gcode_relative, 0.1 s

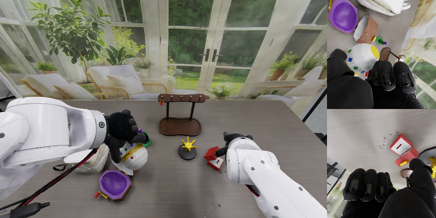R 470 -261 106, 13 16 -98, -77 64 0, 72, tips -46 -106 209, -31 -196 207, -10 -118 108, 4 -115 107, 15 -113 96. L 410 113 235, 0 16 -99, 75 -66 -11, 69, tips -43 111 201, -25 194 196, -8 128 111, 4 125 96, 20 119 86. Camera 167 -8 616, 73 1 -68, 2 -100 0

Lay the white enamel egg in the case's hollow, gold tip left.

T1 G91 G1 X0.0 Y0.0 Z0.0 A0.0 B0.0 C0.0 S73.0
T2 G91 G1 X-5.6 Y10.0 Z-6.7 A-1.7 B1.2 C0.9 S26.9
